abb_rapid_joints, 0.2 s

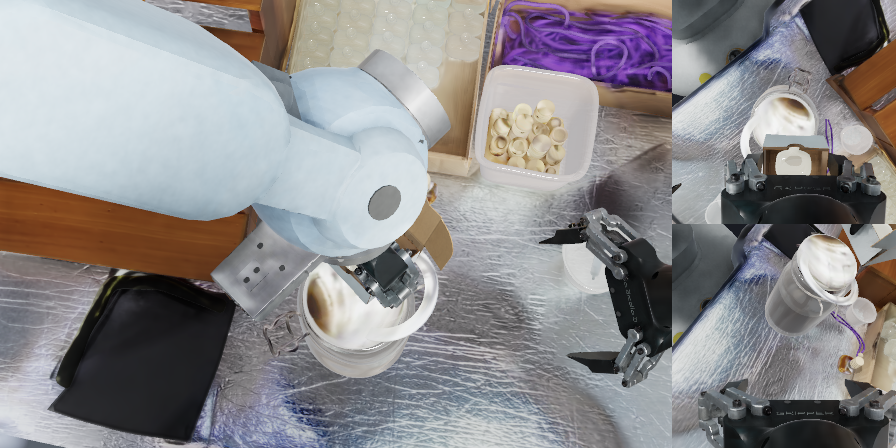R joints -45 27 4 119 -4 -1 -70, 329 -144 157, 4 53 -85, 84 44 32, 103. L joints -78 -75 106 -124 10 -27 34, 312 34 239, 8 -5 -100, 57 82 0, 68. Camera 128 14 1008, 26 5 -96, 20 -98 0
T_ROB_R: MoveAbsJ [-45.3,27.1,3.6,119.5,-4.0,-1.4,-69.6], vmax, fine, tool0;
T_ROB_R: g_MoveTo 103.2;
T_ROB_L: MoveAbsJ [-77.8,-74.7,105.6,-124.0,9.9,-26.6,34.3], vmax, fine, tool0;
T_ROB_L: g_MoveTo 68.2;

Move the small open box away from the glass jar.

T_ROB_R: MoveAbsJ [-37.8,31.0,-0.1,115.6,-6.4,-0.5,-77.7], vmax, fine, tool0;
T_ROB_R: g_MoveTo 103.6;
T_ROB_L: MoveAbsJ [-75.9,-79.4,101.9,-120.7,6.8,-24.7,35.4], vmax, fine, tool0;
T_ROB_L: g_MoveTo 64.8;
